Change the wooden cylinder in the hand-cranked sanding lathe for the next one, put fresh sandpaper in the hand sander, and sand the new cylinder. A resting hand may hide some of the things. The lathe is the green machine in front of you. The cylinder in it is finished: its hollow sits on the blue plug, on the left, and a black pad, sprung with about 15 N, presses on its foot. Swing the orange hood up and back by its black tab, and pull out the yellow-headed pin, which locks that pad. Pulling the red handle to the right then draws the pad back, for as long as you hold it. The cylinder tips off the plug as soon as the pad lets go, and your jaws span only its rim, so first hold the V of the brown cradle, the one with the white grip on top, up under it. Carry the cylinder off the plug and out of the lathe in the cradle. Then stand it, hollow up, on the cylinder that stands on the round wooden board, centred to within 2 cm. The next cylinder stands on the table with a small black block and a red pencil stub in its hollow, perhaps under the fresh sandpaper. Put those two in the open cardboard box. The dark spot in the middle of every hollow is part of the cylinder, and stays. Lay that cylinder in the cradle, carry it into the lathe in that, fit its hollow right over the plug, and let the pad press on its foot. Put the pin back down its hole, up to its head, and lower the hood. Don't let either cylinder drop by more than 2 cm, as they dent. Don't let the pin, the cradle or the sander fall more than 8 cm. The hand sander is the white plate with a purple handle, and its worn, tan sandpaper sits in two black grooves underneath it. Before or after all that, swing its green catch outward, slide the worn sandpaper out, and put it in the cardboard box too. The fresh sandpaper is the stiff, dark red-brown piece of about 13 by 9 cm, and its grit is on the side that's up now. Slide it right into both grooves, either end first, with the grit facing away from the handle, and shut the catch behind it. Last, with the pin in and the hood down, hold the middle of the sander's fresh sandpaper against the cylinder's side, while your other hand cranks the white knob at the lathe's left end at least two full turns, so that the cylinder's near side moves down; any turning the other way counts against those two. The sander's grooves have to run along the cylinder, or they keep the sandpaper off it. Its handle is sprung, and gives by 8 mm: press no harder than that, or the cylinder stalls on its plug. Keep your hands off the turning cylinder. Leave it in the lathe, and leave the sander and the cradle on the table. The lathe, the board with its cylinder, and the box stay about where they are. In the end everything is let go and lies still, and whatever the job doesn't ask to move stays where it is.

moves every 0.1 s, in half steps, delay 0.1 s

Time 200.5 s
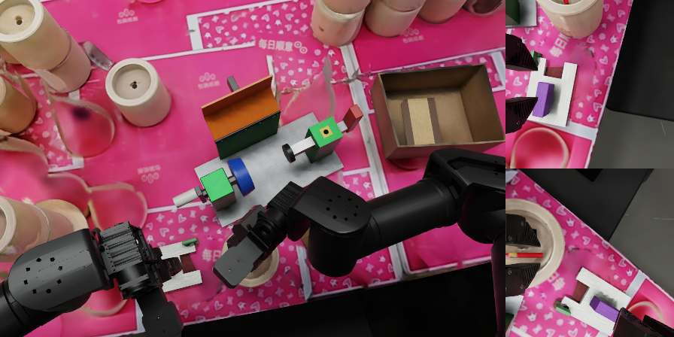C576 R493721256476594475427499569021e591659273 L455710247500600500409500458033e390625203

R501512502
R500512502
R500512500
R500512500
R500512500
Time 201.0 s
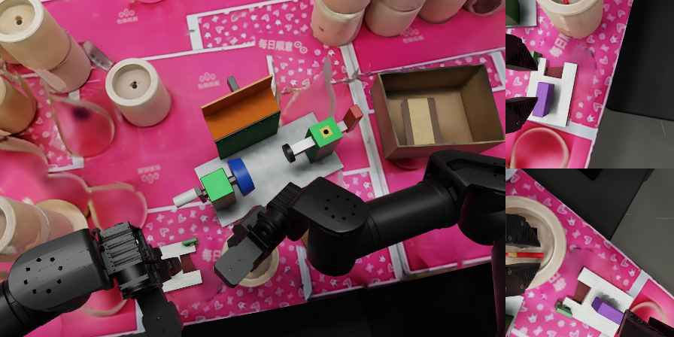C576 R493723256476594475427499569021e592659273 L455710247500600500409500458033e390625203

R500512500
R500512498
R502508500
R500508500
R500510502
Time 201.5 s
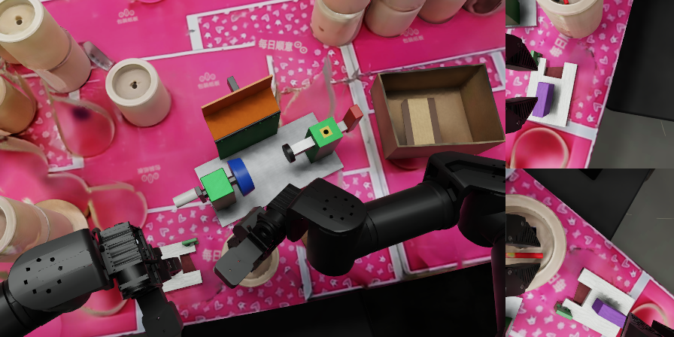C576 R493725256476594475427499569021e592660272 L455710247500600500409500458033e390625203

R500508500
R500506498
R500504498
R500504498499500498480
R500504498499500498480
